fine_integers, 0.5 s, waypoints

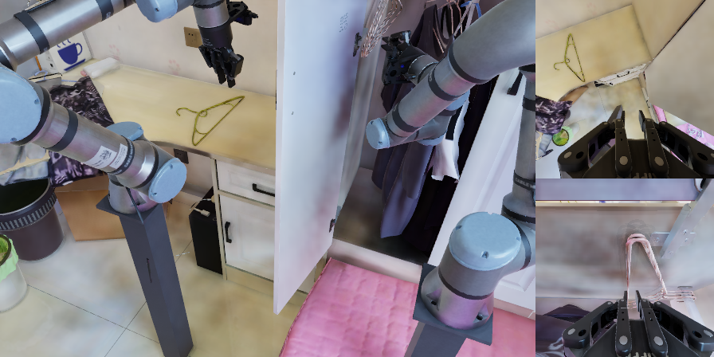R 541 -113 472, 75 67 0, -1 1 100, 20. L 203 229 445, 17 -6 -98, -31 -95 0, 31. Camera -686 -273 974, 70 30 -65, 40 -92 0
54073,-11265,47219,7557,17201,17153,1974,20278,22883,44531,30614,-4918,2685,3091

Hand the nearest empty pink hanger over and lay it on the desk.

55582,-9825,46683,7538,17179,17161,1971,20270,22879,44511,30614,-4924,2673,3040
